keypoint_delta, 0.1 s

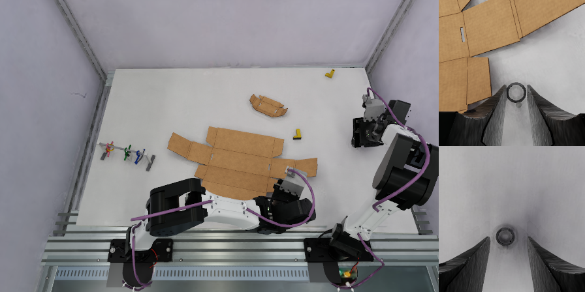R 470 914 539, -4 80 60, 100 -1 9, 42. L 181 897 334, 36 50 79, 91 1 -42, 23. Camera 946, -3 87 50, 100 4 0

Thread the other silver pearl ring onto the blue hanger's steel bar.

R498512500501502496492504496 L500500500479500510521500490
